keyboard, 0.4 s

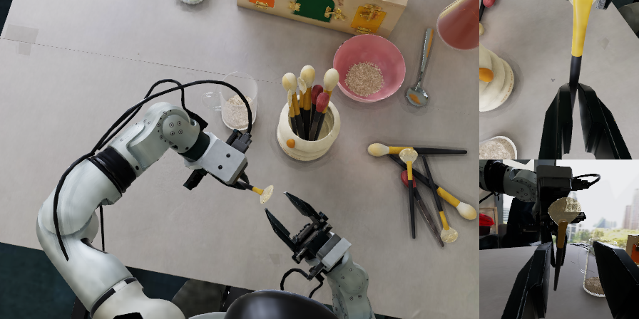R 63 765 125, -67 -38 64, 70 -4 71, 34. L 4 794 168, 64 68 -36, -56 9 -83, 7. Camera 908, 0 97 25, 100 0 0

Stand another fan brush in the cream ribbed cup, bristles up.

L> d1 x7
